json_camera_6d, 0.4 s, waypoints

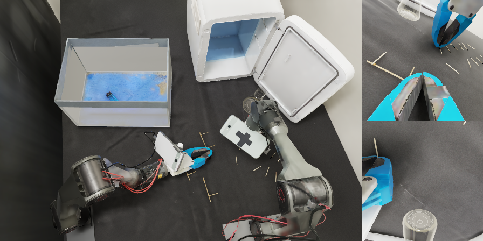R 259 82 995, 0 36 93, -74 -62 24, 1. L 109 123 971, 82 -25 51, 56 54 -63, 0. Camera 968, 1 -36 -93
{"right": {"position": [0.259, 0.082, 0.995], "rotation": [-0.670, 0.691, -0.270, -0.742, -0.624, 0.245], "gripper": 0.001}, "left": {"position": [0.109, 0.123, 0.971], "rotation": [0.120, -0.800, -0.588, 0.557, 0.545, -0.627], "gripper": 0.000}}

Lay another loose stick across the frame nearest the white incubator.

{"right": {"position": [0.169, 0.052, 0.980], "rotation": [-0.860, 0.464, -0.213, -0.506, -0.831, 0.232], "gripper": 0.000}, "left": {"position": [0.109, 0.123, 0.971], "rotation": [0.120, -0.800, -0.588, 0.557, 0.545, -0.627], "gripper": 0.000}}
